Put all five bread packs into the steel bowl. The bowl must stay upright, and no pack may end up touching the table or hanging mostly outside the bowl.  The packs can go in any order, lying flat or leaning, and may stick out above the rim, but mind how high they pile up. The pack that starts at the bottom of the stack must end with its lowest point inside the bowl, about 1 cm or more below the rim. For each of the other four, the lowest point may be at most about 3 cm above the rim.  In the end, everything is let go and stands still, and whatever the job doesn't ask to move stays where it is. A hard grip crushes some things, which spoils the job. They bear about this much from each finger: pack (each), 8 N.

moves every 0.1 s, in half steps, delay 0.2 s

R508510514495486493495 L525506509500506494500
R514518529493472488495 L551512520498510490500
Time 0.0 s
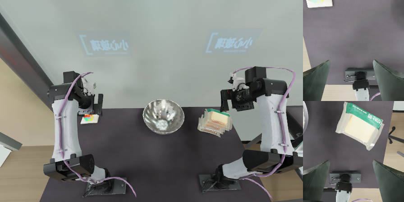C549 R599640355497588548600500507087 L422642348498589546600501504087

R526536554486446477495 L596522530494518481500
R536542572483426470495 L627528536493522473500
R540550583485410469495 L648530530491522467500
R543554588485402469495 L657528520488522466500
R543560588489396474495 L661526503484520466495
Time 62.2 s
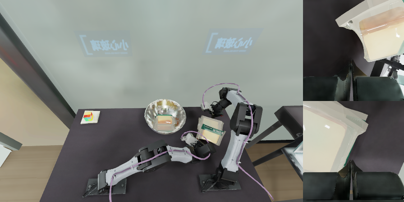C549 R607705385466594499496500600000 L590717337548556568547418534000

L503492503
L503492503
L502492504
L503492503
L503492503
L502492504
L502492504
L502492504
L509490516
L516486528503500497500
L519486535
L515504537
L506526541
L500544543499498507500
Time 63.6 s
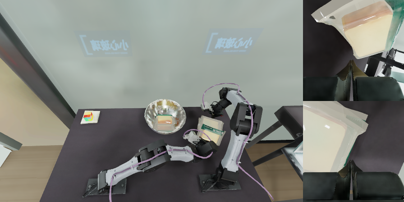C549 R607705385466594499496500600000 L594710338552552568544416532000

L495564541496498510500
L494576537495498513500
L497572536496498512500
L498564538497498510500
L498562538497498510500
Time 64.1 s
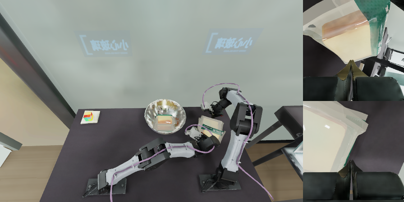C549 R607705385466594499496500600000 L597706344553551568542415531000

L495564536496498510500
L491566530496498510500
L487568527496498510500
L484568524496496512500
L484568524498496512500
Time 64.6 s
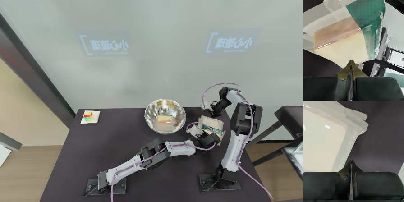C549 R607705385466594499496500600000 L599706346554551568542415531000

L484568524498496512500
L484568524498494512500
L483566522497494510500
L482562518496496510500
L480560515496496512500
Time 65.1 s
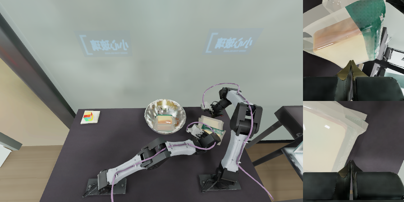C549 R607705385466594499496499600000 L600706347554551568542415531000

L479558513496496512500
L479558511496496512500
L479556511496496512500
L479556511496496512500
L478556509496496512500
L478554509496496512500
L478554509496496512500
L478554509496496512500
L478554509496496512500
L478554509496496512500
L478554509496496512500
L478554509496496512500
L478554509496496512500
L500500500500500500500
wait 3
R522488500501502502505 L494488490
R544476501502502504505 L490472480
R551466507514514518510 L483458470499500503514
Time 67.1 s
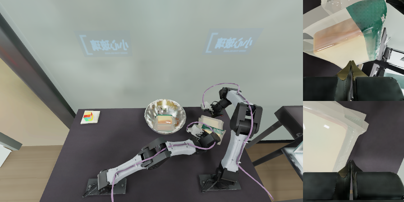C549 R607705386466594499496499600000 L600706348554550568541414530000

R554462515527526534510 L477444460500500504505
R549452508537538554519 L463426446501506513500
R538438497544546566514 L457400438503510514500
R523440456528548568520 L440358427506518519512
R515440425511546565513 L432324418506524521512
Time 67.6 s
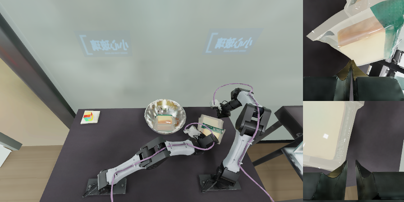C549 R618702385452587513513493599019 L592712345547560565553422534001

R501458407493542557515 L417316424504522516516
R496476400482536551509 L408330434500516511509
R491490404477534548511 L394366457492502506514
R491498411477534544507 L387392477485490500509
R491506419479532543508 L385404493481476491513
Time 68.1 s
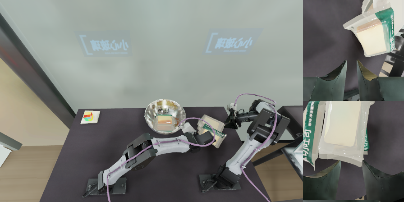C549 R621699366428565525543512589044 L570697336533573560574441532023

R487510425481532543505 L380404508479464485509
R484516435483532542506 L381398495482464482513
R479524439481532544500 L383394479485466478509
R479520448483530544500 L390394452488478481512
R479516454486530540500 L392398438491486484508
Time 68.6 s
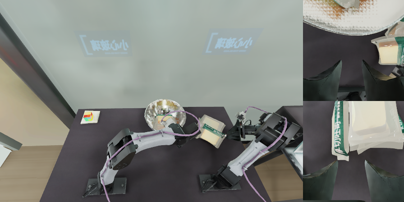C549 R619701348418548530552544573055 L541690337513584552573456552043

R488508475495522524500 L398408430493494488511
R494502490500514511500 L399418427494498490507
R496498502504508505500 L420432438497500488507
R498498501505506502500 L439442447499500487500
R498498501505506502500 L470456463501500487500
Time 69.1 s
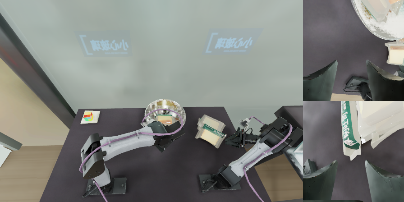C549 R616703341414535537551560561056 L516679327505588546571464561059

R497498499503506503500 L489464472501500487500
L500468478503500486500
L501470480503502486500
L501468482503500486500
L501468482503500486500
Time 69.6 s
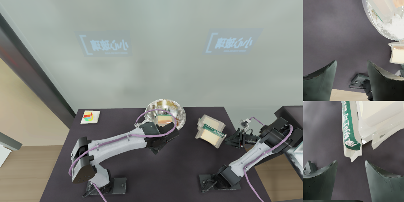C549 R615703341414533539551561561056 L510677324504589545571465562062

L502468484503502486500
L501478487502502488500
L501490493
L503498497
L504500500
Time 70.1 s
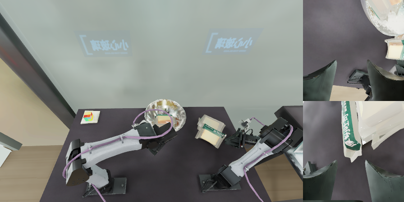C549 R615703341414533540551561561056 L509673322509588546568460561062

L504500500
hold
hold
hold
hold
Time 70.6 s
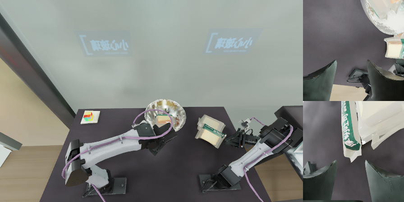C549 R615703341414533540551561561056 L510673322511588546568460561062

R484506502495494504500
R467512503490490508500
R452518505487488512500
R442522506485486515500
R444522510486490512500
R449522512487496512500
R449518512489500511500
R449514512491500510500
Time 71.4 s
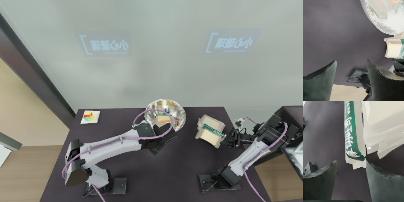C549 R608706342411532533546563562056 L510672322511588546568460561062

R449510512491500510500
R451506513492502507500
R466500512494502507495
R480492508493502505495
R490492508495502504495
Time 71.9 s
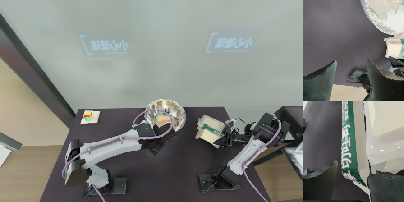C549 R600710344410531532544566561056 L510672322511588546568460561062

R492492506496500502495
R492494506496498502495
R492494506498498501495
R493496505498498501495
R497496503500500500495
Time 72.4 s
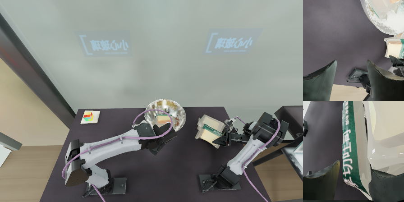C549 R598709344410530532544568559047 L510672322511588546568460561062

R499498503500500500495
R501498502500500500495
R501500502500500500495
R501500502500500500495
R501500502500500500495
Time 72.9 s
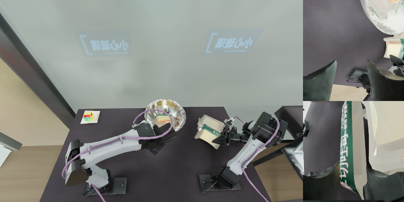C549 R598709345410530532543568559038 L510672322511588546568460561062

R501500502502500499495
R503500501502500499495
R503500501502500499495
hold
hold
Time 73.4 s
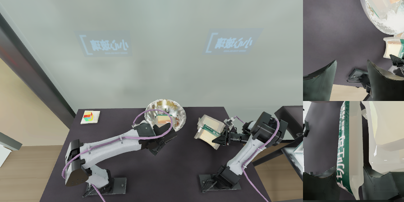C549 R598709345410530532543568559031 L510672322511588546568460561062

hold
R503500501502500499495
R503500501502500499508
hold
hold
hold
